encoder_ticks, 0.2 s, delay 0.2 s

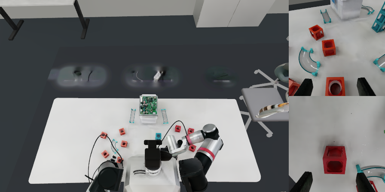R joints -81 -60 98 -132 125 -77 116, 170 -188 87, -5 -17 -98, 97 -23 -1, 66. L joints 48 34 -9 -125 -23 -13 55, 127 248 117, 79 -31 -53, -37 -93 0, 66. Camera -89 17 1425, 51 2 -86, 0 -100 -2
1124,1371,3168,541,3473,1169,3367,66,2593,2431,1949,621,1785,1901,2669,66

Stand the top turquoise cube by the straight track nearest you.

1082,1360,2998,625,3311,1202,3165,67,2593,2431,1949,621,1785,1901,2669,67
